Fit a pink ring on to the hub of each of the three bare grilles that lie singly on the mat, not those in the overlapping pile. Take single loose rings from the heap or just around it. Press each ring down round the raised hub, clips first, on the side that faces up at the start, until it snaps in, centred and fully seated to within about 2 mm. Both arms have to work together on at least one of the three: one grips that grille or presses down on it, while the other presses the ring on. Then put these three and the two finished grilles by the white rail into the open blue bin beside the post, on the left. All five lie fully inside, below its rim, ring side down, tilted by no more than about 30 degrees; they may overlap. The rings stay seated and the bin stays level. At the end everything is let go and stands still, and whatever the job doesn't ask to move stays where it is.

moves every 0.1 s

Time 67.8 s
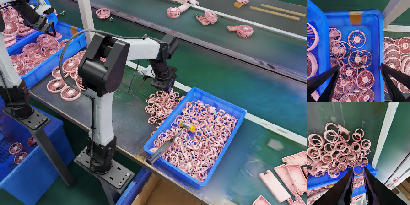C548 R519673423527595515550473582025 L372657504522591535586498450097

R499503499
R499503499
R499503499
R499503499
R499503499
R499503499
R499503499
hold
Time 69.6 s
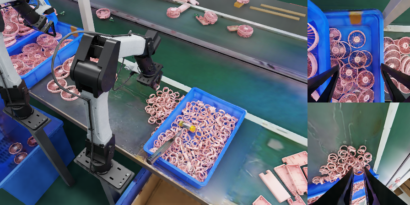C548 R503672427526595515554473579025 L372657504522591535586498450097

R463500503500511505490
R463500503501513505490
R462500503501514505490
R457499505501515506490
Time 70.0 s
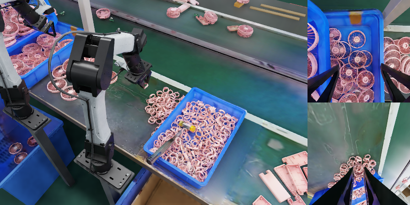C548 R491672429523596515563474573025 L372657504522591535586498450097

R463499504501512505490
R465498505501513505490
R463498507502515505490
R457497510502515506490
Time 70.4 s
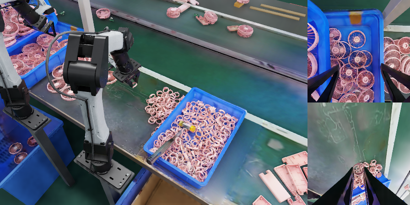C548 R479672431521597514571475566025 L372657504522591535586498450097

R464498510502512505490
R465500510501513505490
R463503509500515506490
R456504511500515506490
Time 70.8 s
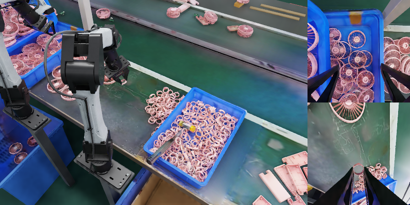C548 R468671433518597515578476558025 L372657504522591535586498450097

R462504509500512506490
R462503508500513506490
R461503509500514506490
R455503511500515506490
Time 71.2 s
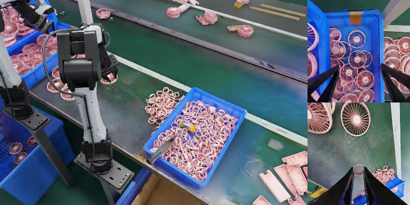C548 R456670436516598516585478549025 L372657504522591535586498450097

R461504509500512506490
R462504508500513506490
R461504508500514506490
R455504511500515506490
